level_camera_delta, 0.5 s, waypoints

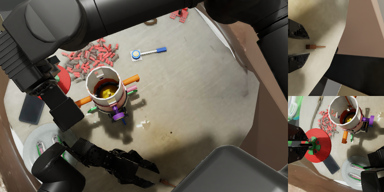R -229 670 193, -15 97 21, -79 1 -61, 12. L 26 959 -41, 72 62 -30, -39 1 -92, 32. Camera 1005, 0 98 22, 100 0 0

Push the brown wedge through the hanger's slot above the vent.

R500500500500500500488 L527526487492499484502
